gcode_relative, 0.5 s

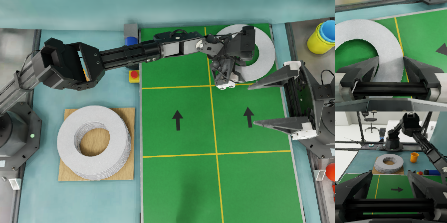R -7 -183 273, -3 99 -12, 100 3 2, 67. L 163 -229 56, -11 -71 -69, -99 17 -1, 47. Camera -160 -4 769, 28 0 -96, -4 -100 -1

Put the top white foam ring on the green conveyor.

T2 G91 G1 X0.7 Y-0.2 Z1.2 A-0.2 B-0.1 C-0.1 S39.0
